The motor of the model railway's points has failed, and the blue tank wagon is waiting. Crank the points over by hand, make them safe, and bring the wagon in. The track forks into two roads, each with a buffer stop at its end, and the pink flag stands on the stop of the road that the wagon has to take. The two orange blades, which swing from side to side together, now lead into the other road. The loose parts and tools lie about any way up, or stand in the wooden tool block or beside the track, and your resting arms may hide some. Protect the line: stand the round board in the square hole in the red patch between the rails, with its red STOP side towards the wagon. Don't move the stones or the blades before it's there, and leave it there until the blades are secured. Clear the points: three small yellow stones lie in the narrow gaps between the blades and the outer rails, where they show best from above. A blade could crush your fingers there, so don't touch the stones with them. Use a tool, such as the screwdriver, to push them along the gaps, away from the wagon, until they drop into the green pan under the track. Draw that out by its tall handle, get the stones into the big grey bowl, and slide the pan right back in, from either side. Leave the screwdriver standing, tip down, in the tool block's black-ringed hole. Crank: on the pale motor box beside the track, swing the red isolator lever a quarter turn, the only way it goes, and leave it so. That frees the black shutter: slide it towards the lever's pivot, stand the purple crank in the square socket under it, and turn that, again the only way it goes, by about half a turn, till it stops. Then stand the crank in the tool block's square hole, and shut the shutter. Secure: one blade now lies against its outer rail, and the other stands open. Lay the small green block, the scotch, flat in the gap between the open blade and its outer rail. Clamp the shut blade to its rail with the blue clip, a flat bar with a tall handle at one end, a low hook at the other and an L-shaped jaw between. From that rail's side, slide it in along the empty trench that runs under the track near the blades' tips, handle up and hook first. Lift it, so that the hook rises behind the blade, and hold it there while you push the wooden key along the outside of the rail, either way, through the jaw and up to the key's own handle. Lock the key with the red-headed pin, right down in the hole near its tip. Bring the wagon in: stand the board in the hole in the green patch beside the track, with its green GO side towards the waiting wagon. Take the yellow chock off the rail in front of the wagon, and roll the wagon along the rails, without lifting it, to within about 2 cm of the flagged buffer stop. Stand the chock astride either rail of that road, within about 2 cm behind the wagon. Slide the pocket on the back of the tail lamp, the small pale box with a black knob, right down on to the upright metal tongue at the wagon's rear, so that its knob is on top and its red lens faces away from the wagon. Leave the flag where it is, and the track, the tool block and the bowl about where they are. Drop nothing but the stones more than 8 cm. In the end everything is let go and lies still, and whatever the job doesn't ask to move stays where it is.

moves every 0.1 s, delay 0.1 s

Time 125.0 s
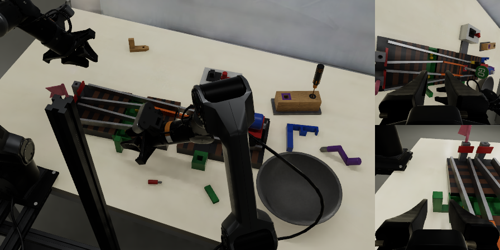C551 R455726419412544520522501597033 L432690451557580517582443494028

R488507503
R493505504
R495504505
R495504506
